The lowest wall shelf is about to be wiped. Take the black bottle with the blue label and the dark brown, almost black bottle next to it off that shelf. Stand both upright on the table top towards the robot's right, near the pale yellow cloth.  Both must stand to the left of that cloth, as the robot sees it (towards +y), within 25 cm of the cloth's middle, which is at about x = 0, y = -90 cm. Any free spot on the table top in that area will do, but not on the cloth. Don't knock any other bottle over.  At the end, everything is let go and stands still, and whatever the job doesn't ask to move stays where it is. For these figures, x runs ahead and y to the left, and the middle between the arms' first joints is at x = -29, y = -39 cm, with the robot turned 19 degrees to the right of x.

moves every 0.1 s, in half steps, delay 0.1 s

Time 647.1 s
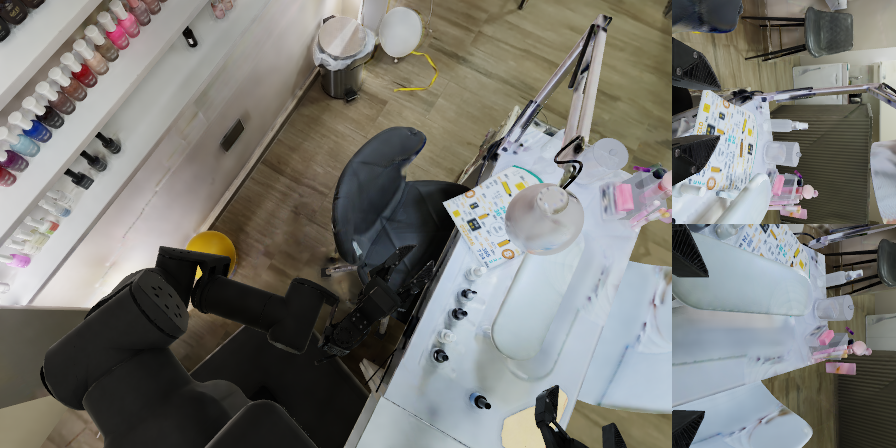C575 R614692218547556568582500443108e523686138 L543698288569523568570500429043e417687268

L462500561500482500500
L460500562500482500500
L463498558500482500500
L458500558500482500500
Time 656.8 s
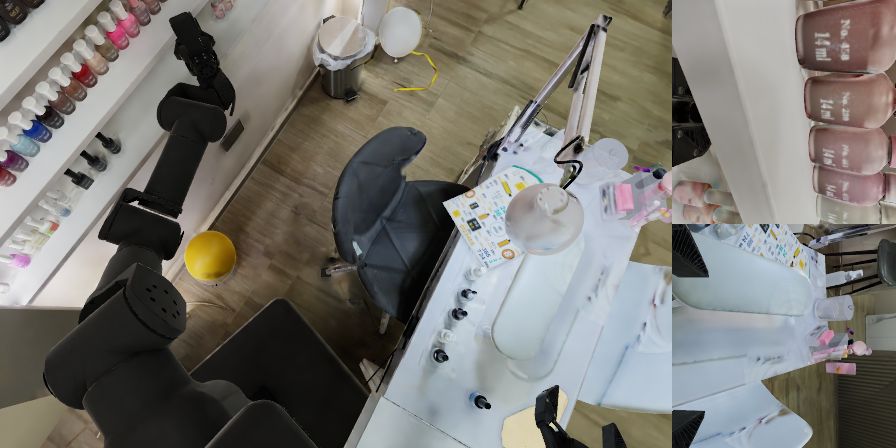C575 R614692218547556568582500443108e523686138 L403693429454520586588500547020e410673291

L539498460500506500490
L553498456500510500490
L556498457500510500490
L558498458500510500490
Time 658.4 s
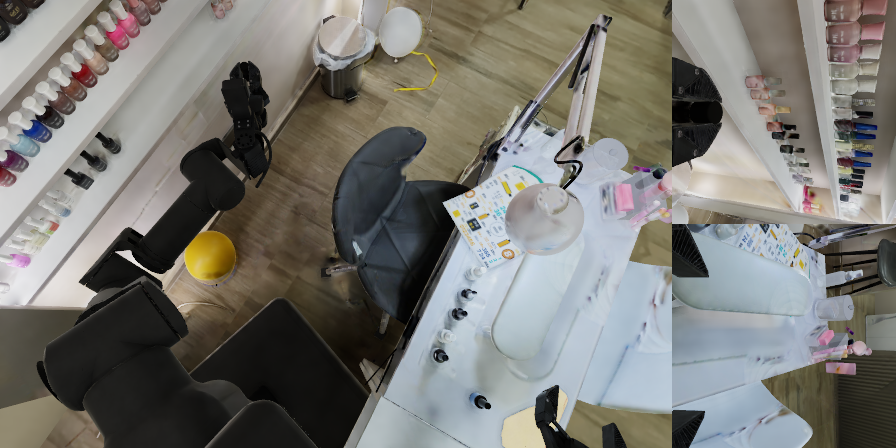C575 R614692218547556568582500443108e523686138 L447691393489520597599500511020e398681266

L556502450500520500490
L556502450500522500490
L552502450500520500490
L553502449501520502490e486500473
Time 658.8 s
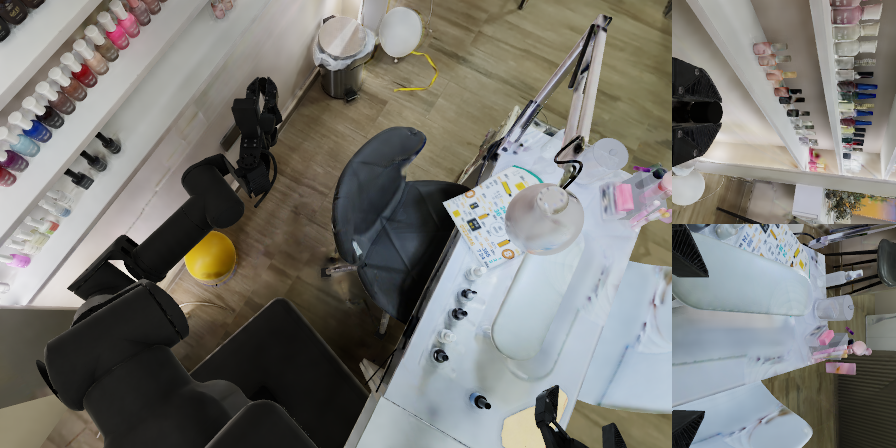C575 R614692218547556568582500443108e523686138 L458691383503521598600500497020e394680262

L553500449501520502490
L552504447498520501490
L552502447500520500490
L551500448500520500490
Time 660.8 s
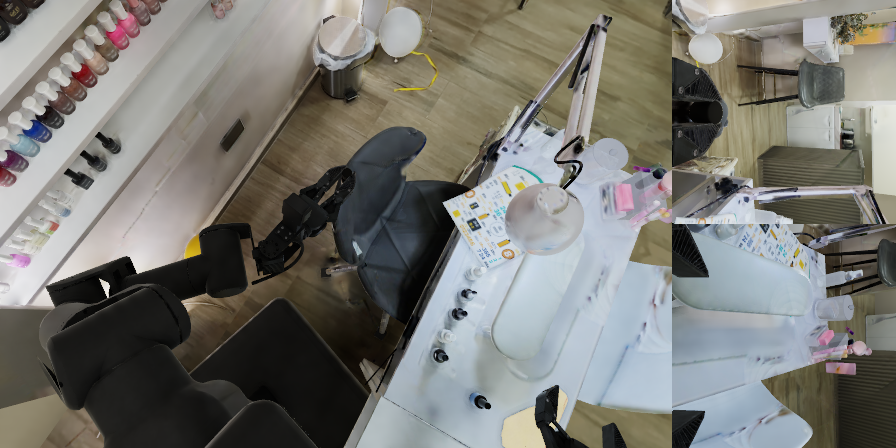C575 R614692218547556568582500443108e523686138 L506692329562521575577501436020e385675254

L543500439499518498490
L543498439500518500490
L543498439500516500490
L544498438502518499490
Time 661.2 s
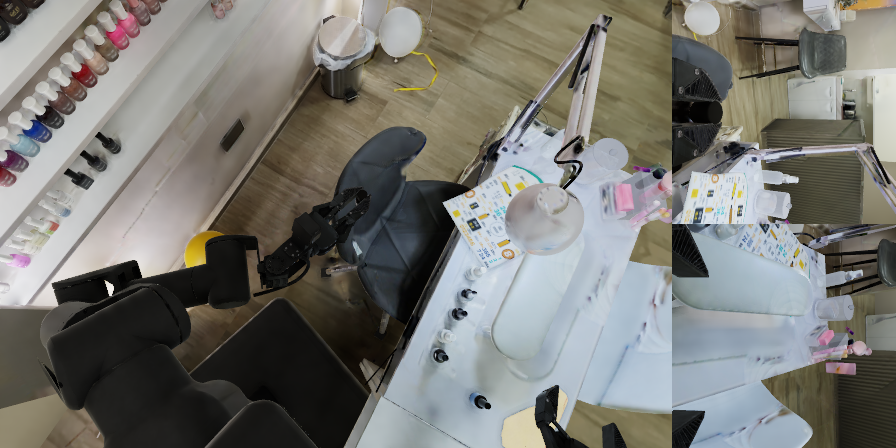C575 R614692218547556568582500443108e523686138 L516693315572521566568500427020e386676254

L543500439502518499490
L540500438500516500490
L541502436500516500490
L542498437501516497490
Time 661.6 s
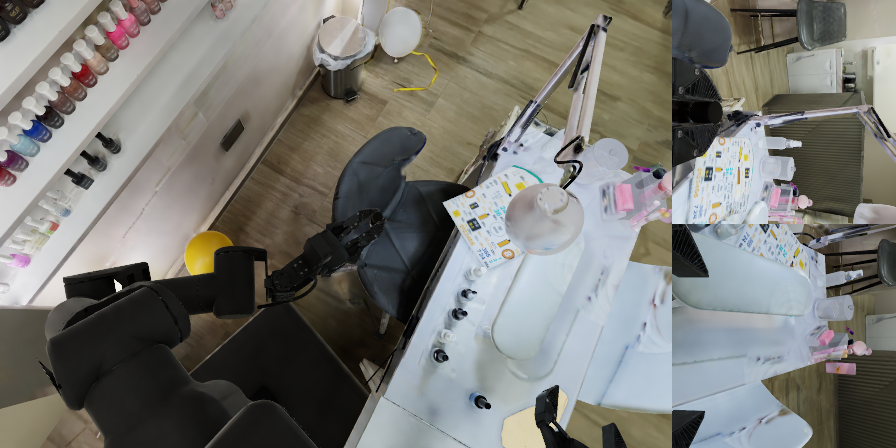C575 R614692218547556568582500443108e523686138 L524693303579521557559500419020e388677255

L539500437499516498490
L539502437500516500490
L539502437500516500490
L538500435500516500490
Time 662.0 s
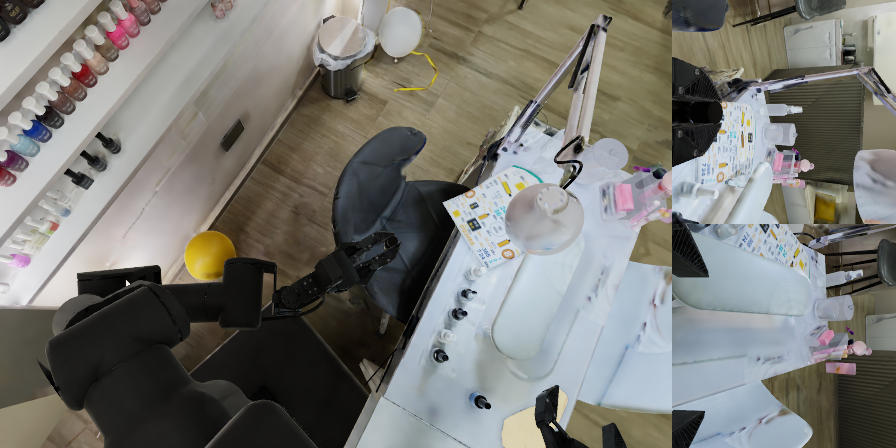C575 R614692218547556568582500443108e523686138 L531694290585521548549500413020e391679256

L535502434500516500490
L536502436501514497490e521514488
L536504436500514500490e522516487
L534504433500516500490
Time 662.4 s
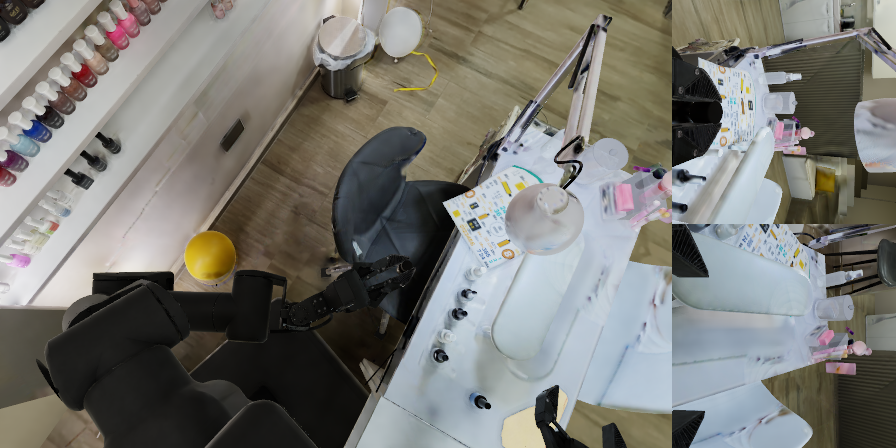C575 R614692218547556568582500443108e523686138 L537695278589521540541500409020e394682255

L533500435501514497490
L532504434499514498490
L533502431500514500490
L533502435500514500490
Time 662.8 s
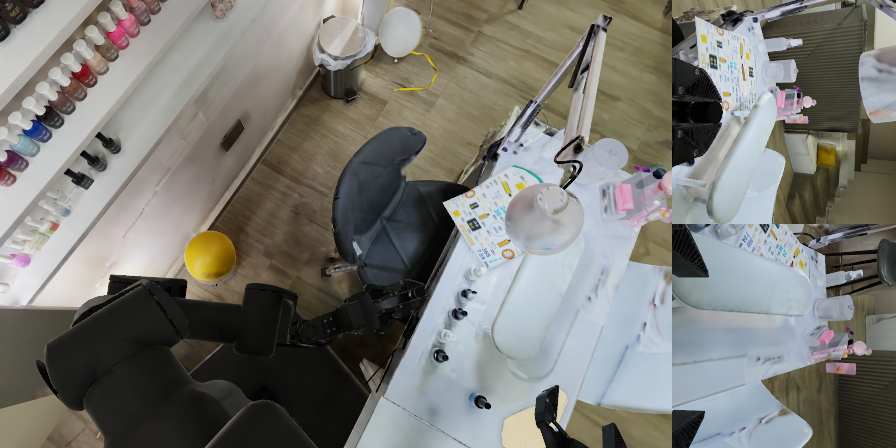C575 R614692218547556568582500443108e523686138 L544696263593521530531500405020e399685254

L531502432500514500490
L530504433500514500490
L530504430499514498490
L530504433502512499490
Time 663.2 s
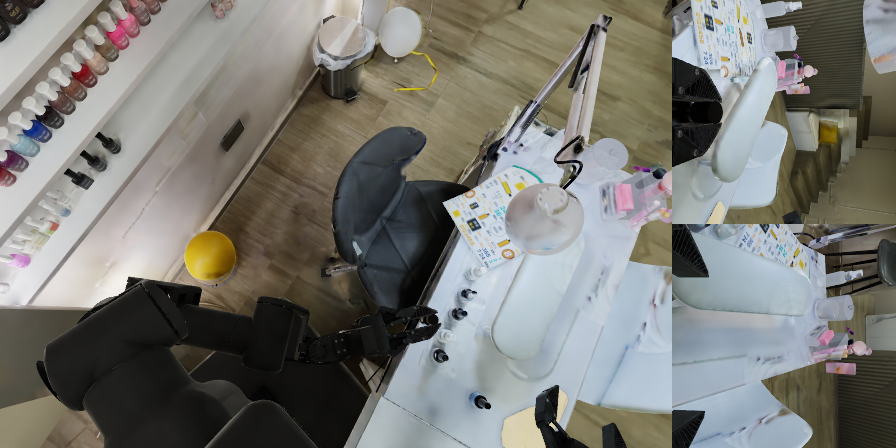C575 R614692218547556568582500443108e523686138 L550697250596521521521500402020e405687252

L529502431502514499490
L529502431500514500490
L527504432500512500490
L527504430500512500490
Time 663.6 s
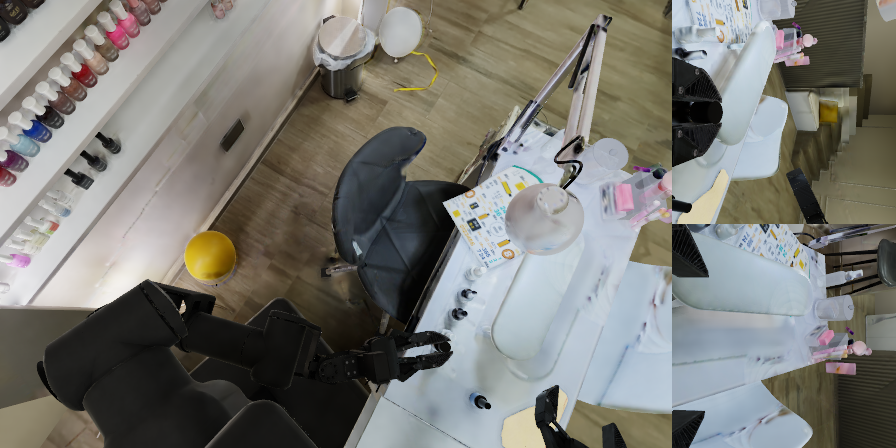C575 R614692218547556568582500443108e523686138 L555697236597521512513500401020e411689250

L527504430500514500490
L529504431502514499490
L527508432502512499490
L527510432500512500490
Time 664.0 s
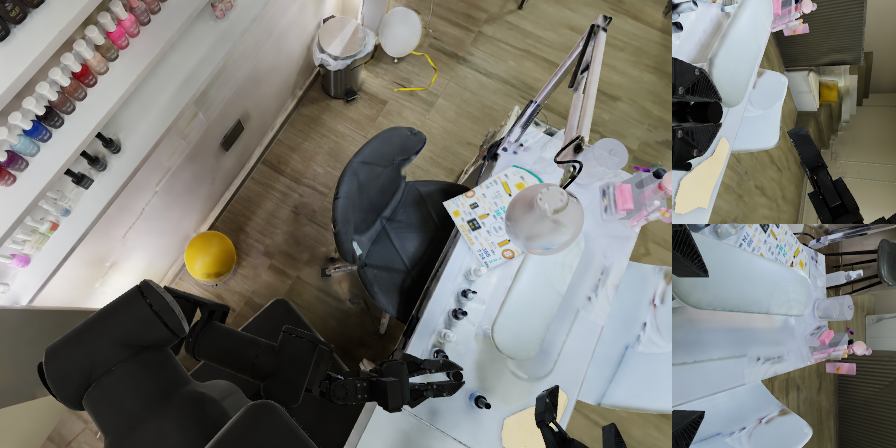C575 R614692218547556568582500443108e523686138 L561699222598521504504500400020e417691248

L526520435499512498490e541506506
L528530441501510497490e541506510
L525538445503510501490
L521546454500506500490
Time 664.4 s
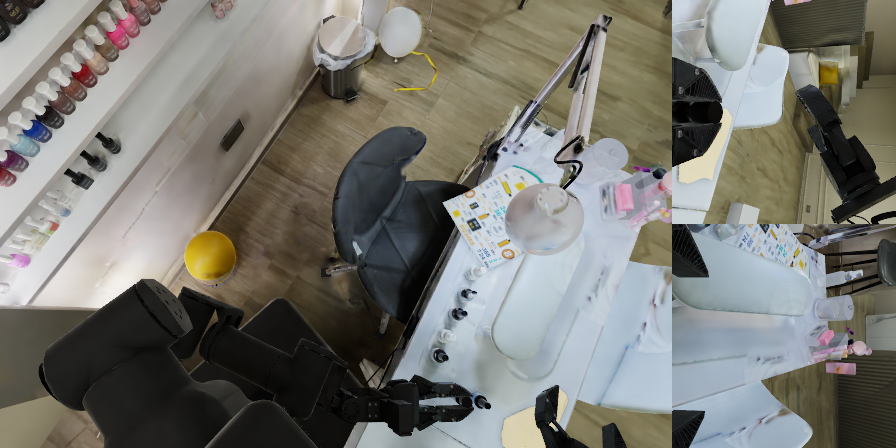C575 R614692218547556568582500443108e523686138 L566705210598521497497500400020e424692247

L518558464500504500490
L514566468e531502505
L510534482e526500517
L508528490
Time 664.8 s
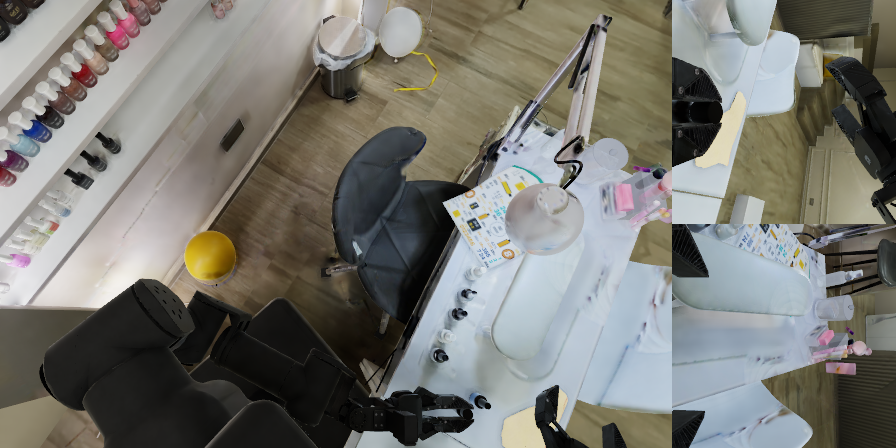C575 R614692218547556568582500443108e523686138 L568715205598521495495499400020e429692246

L506532494
L502542492
L503528493
L504522495e518500515
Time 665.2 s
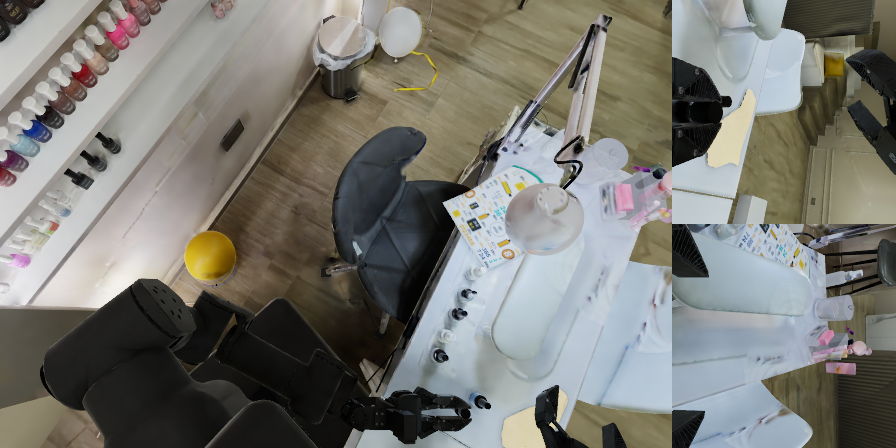C575 R614692218547556568582500443108e523686138 L569722204598521495495499400020e432692247

L504518495e520500521
L503514498
L502514496
L502508499
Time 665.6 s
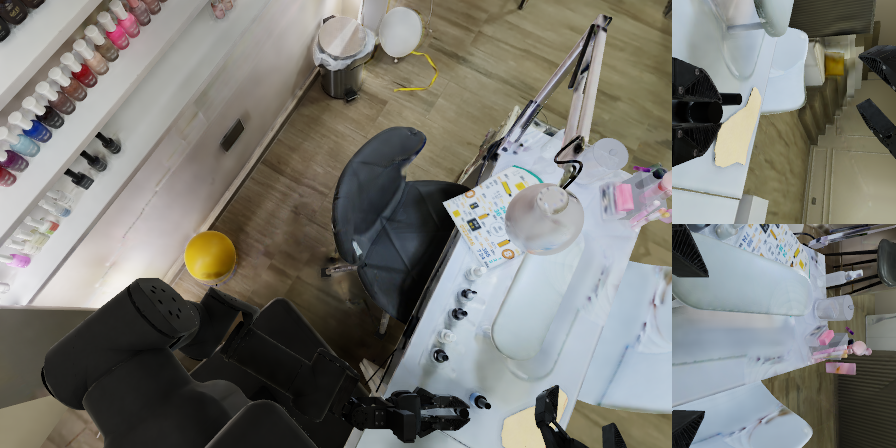C575 R614692218547556568582500443108e523686138 L569725203598521495495500400020e434692248

L502508496
L501510497e514498515
L501510497e515498517
L503504501
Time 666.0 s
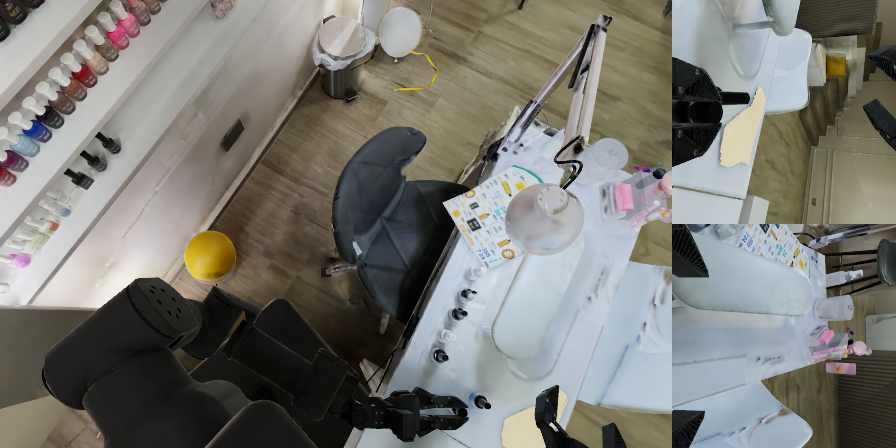C575 R614692218547556568582500443108e523686138 L569727203598521495495499400020e435692249

hold
hold
hold
L500500500502502499526
L500500500502502499526
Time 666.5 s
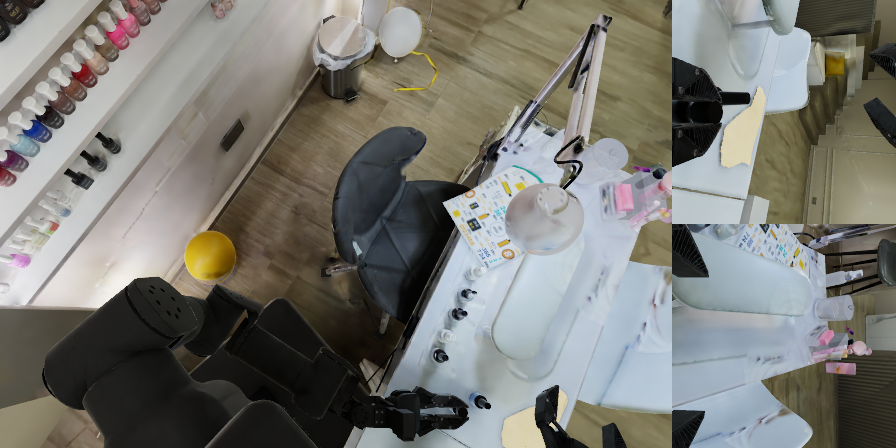C575 R614692218547556568582500443108e523686138 L569727203598521495495500400021e436692250

L500500500500502500522
L499500498500500500508
hold
hold
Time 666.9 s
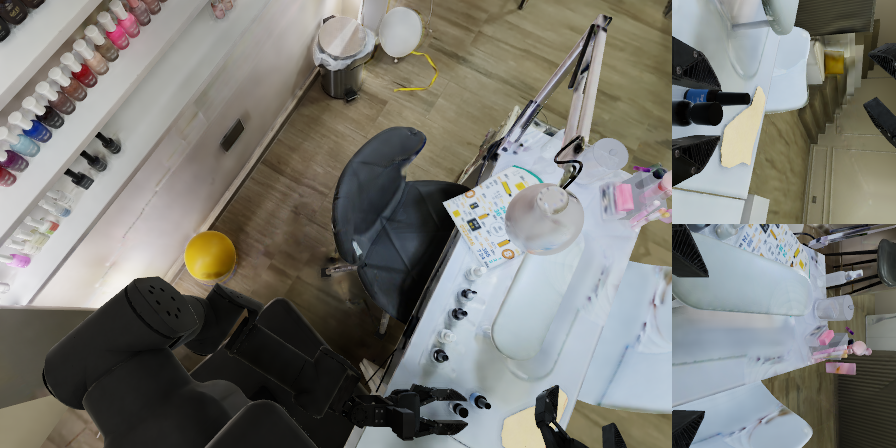C575 R614692218547556568582500443108e523686138 L569727203598521495494500400045e436692250

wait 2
L490484499
L481470500
L463444504
L448424503
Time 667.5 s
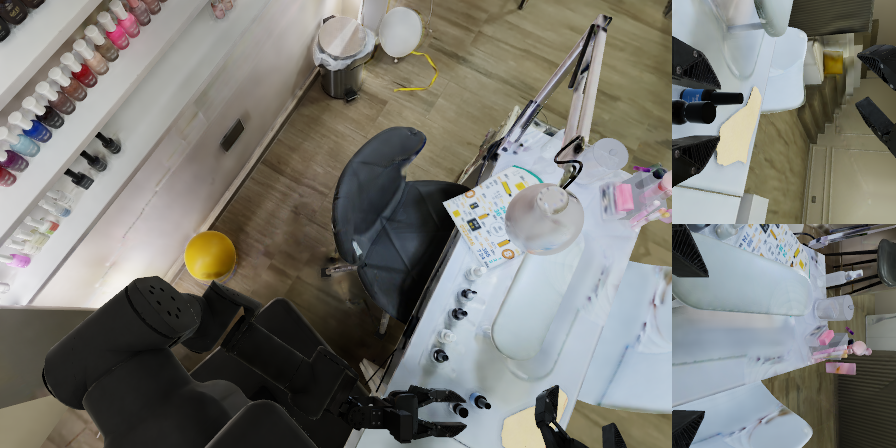C575 R614692218547556568582500443108e523686138 L566721204598521495495501400045e432692253

L444412501
L444412501
L466448502
L488484500
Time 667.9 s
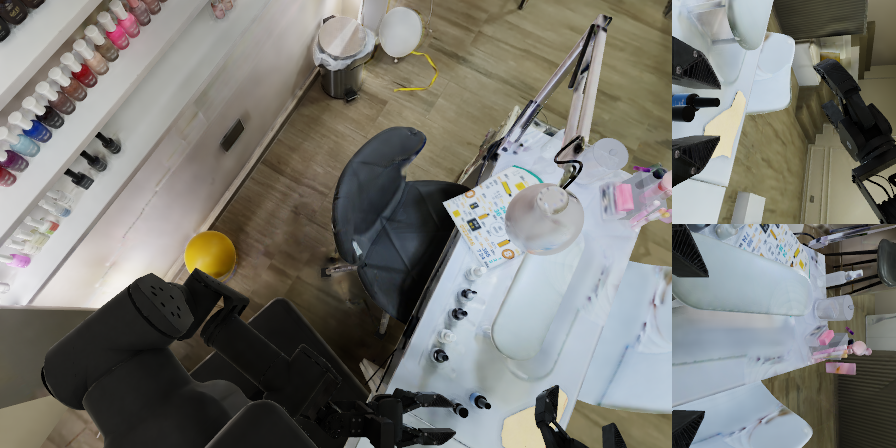C575 R614692218547556568582500443108e523686138 L556706204598520494494500400045e425691257

L498504501
L498504501
L498504501
hold
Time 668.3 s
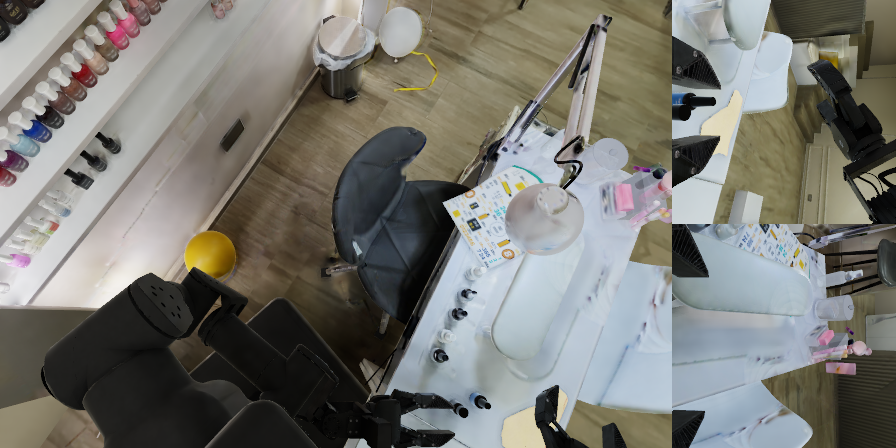C575 R614692218547556568582500443108e523686138 L556706204598520494494500400045e424691258

hold
hold
hold
hold
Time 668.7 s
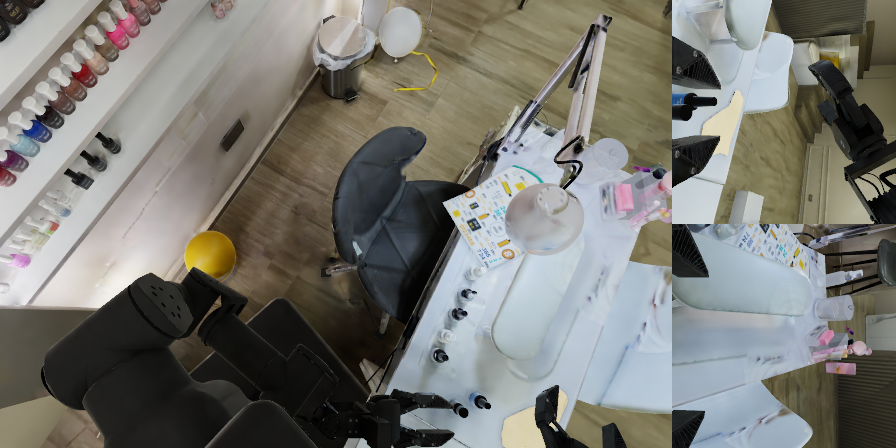C575 R614692218547556568582500443108e523686138 L556706204598520494494500400045e424691258

hold
hold
hold
hold
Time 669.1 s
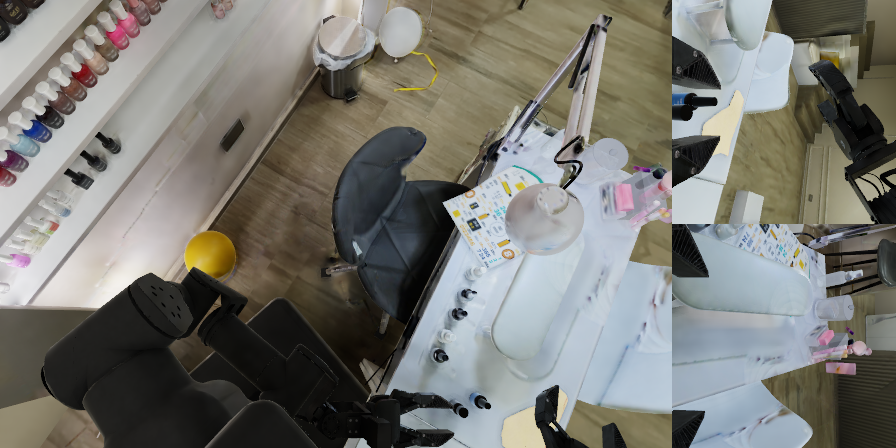C575 R614692218547556568582500443108e523686138 L556706204598520494494500400045e424691258

done
